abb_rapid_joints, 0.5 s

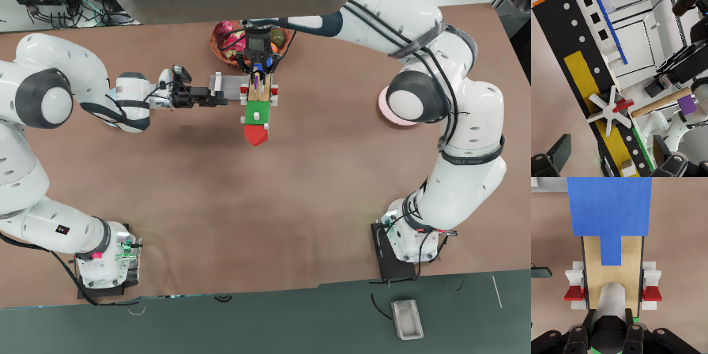R joints 36 29 8 -75 12 91 49, 422 -38 295, -37 4 -93, -12 -99 1, 31. L joints -24 24 1 -130 -105 97 84, 414 77 223, -11 -99 0, -29 3 96, 83. Camera -203 -15 1121, 34 -2 -94, -8 -100 -1
T_ROB_R: MoveAbsJ [36.0,29.2,7.9,-75.3,12.3,90.9,49.4], vmax, fine, tool0;
T_ROB_R: g_MoveTo 30.6;
T_ROB_L: MoveAbsJ [-24.1,24.3,0.7,-129.5,-105.3,97.2,84.2], vmax, fine, tool0;
T_ROB_L: g_MoveTo 82.8;

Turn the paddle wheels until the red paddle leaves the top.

T_ROB_R: g_MoveTo 0.0;
T_ROB_L: MoveAbsJ [-23.4,27.1,1.5,-125.0,-102.3,95.2,88.6], vmax, fine, tool0;
T_ROB_L: g_MoveTo 82.3;
